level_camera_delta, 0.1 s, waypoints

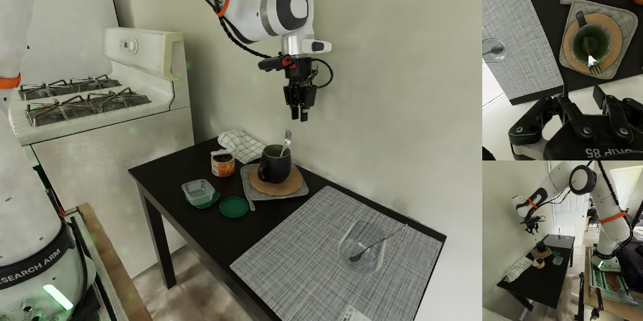R 180 258 684, 13 97 -20, -33 23 92, 46. Camera 497, 1 52 86, 100 -1 0

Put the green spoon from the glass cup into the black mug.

R528487411504527501494
